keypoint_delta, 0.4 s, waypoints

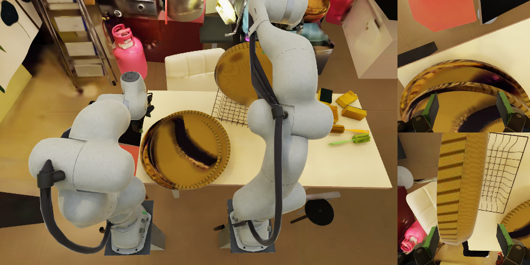R 307 736 851, -2 99 12, -9 12 -99, 88. L -252 1015 602, -4 100 0, 32 2 95, 87. Camera 1193, 1 88 48, 100 -2 0

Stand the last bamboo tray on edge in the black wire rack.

R494540409449490506527506526 L503495494510498500507502501
